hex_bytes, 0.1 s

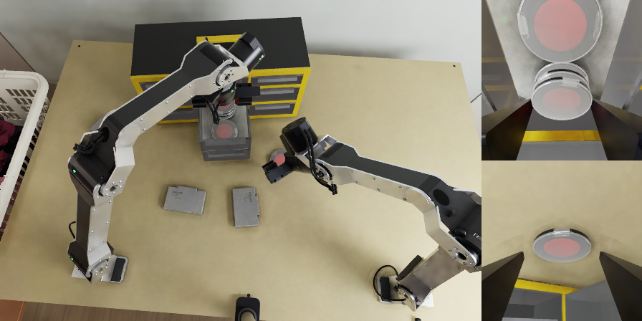R 112 772 341, -28 86 43, -84 0 -55, 84. L -42 658 441, -4 93 38, -100 -1 -6, 61. Camera 794, 0 92 40, 100 0 0

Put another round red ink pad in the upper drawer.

8008008008008008000987FB7FB7F87EB7F58036B9
